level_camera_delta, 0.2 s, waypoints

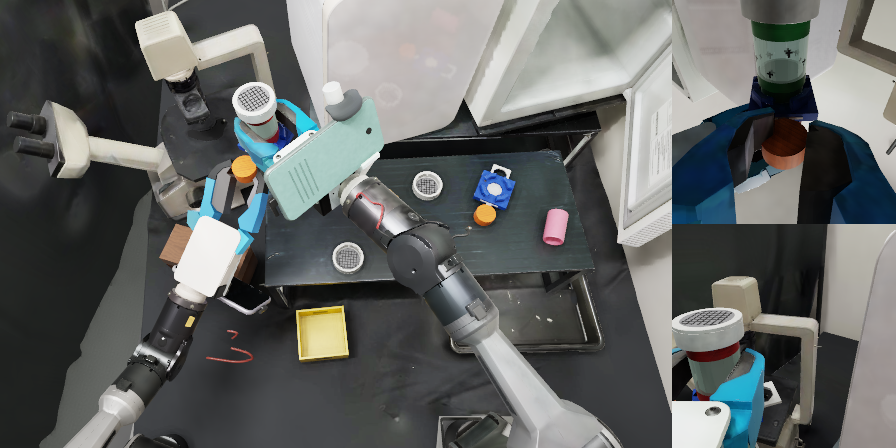R -107 504 376, -64 11 76, 76 -1 65, 44. L -131 559 328, 41 -35 84, -89 3 45, 26. Camera 910, 0 92 40, 100 0 0

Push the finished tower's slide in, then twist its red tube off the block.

R497503497498456499456 L494501503500513499474
